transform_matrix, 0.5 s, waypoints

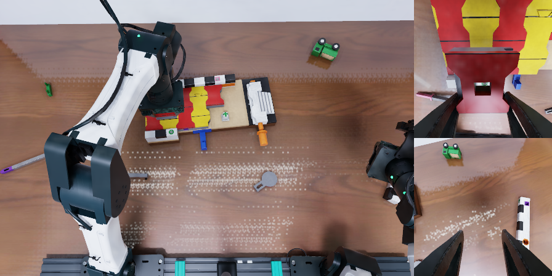R 248 -337 205, 67 -23 -70, -33 -95 0, 44. L 375 151 131, -2 2 -100, 10 -99 -2, 52. Camera 54 30 794, 35 2 -93, 0 -100 -2
right matrix: 0.664 -0.325 0.673 0.248 -0.226 -0.946 -0.234 -0.337 0.713 0.003 -0.702 0.205; gripper: 0.044
left matrix: 0.995 0.101 -0.019 0.375 0.101 -0.995 0.017 0.151 -0.017 -0.018 -1.000 0.131; gripper: 0.052

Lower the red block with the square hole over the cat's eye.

right matrix: 0.663 -0.325 0.674 0.248 -0.226 -0.946 -0.234 -0.337 0.713 0.003 -0.701 0.205
left matrix: 0.994 0.111 -0.008 0.335 0.111 -0.994 0.010 -0.003 -0.007 -0.011 -1.000 0.112; gripper: 0.011
